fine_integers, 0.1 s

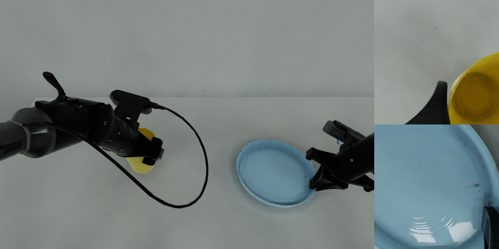R 319 -237 35, 10 33 -94, -34 -88 -34, 4. L 368 151 97, 44 -18 -88, -38 -92 0, 70. Camera 2 43 562, 69 1 -73, 1 -100 -1
31873,-23673,3542,-27472,5038,-542,365,36825,15085,9705,28970,-5741,7344,7041

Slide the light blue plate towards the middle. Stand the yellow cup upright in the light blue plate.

32189,-23761,4634,-27463,4893,-658,0,36572,15377,10478,29048,-5675,7297,2952
